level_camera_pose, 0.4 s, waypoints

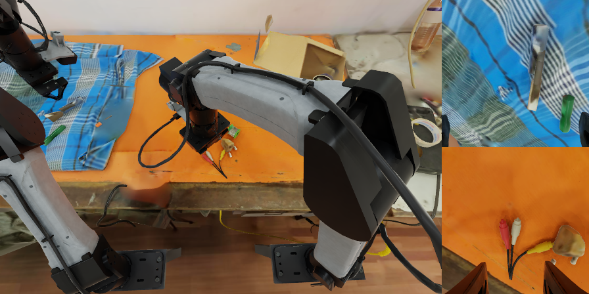R -29 488 229, 0 100 -1, 73 1 69, 43. L -475 442 388, -32 95 8, 74 30 -60, 98. Camera 567, 1 91 41, 100 -2 0
R493622307500600499573501569043 L381611347468595508574530440098

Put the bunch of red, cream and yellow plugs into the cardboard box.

R492639306500600500575501566043
